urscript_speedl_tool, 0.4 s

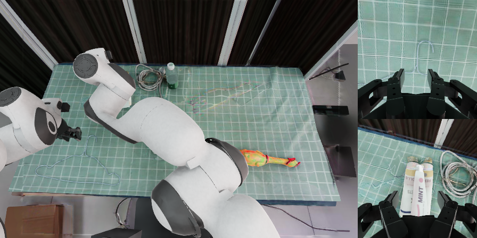R -301 706 507, -12 87 48, 96 -1 26, 65. L -450 760 259, 0 100 -1, 100 0 3, 40. Camera 884, -1 91 41, 100 2 0

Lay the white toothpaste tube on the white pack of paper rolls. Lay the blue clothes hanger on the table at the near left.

speedl(in_tool([0.002, 0.000, 0.000, 0.00, 0.00, 0.00]), a=5) # right
rq_move(59) # right
speedl(in_tool([0.000, 0.000, -0.001, 0.00, 0.00, 0.00]), a=5) # left
rq_move(136) # left
